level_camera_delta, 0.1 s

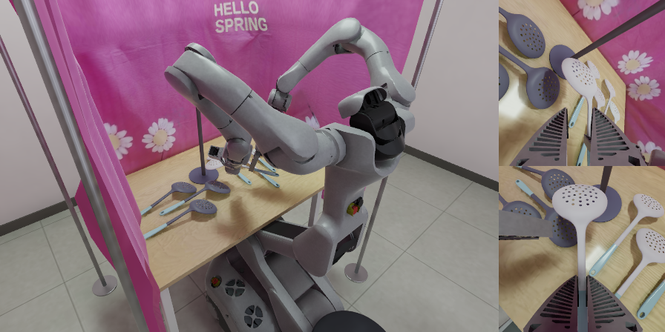R 11 783 1131, -30 95 2, 16 3 99, 14. L -74 735 1078, -10 67 74, 30 -69 66, 42. Camera 897, 0 57 83, 100 0 0

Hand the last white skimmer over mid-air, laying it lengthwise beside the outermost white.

R507503516500504498486 L473506484496491505502
